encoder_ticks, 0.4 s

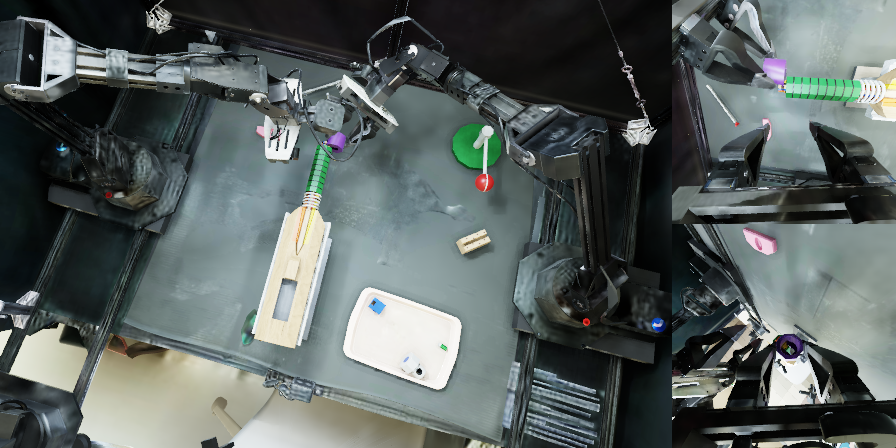R joints -38 42 -20 60 75 18, 178 62 116, -63 54 -56, -2 -73 -68, 35. L joints 22 -3 24 2 57 12, 140 137 142, 9 -18 -98, -99 -14 -6, 60. Camera -204 -40 936, 24 7 -97, 26 -97 0
1613,2523,1817,2726,2905,2247,35,2296,2014,2319,2067,2698,2190,60

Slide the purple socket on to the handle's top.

1617,2537,1791,2725,2908,2256,0,2296,2014,2319,2067,2698,2190,60
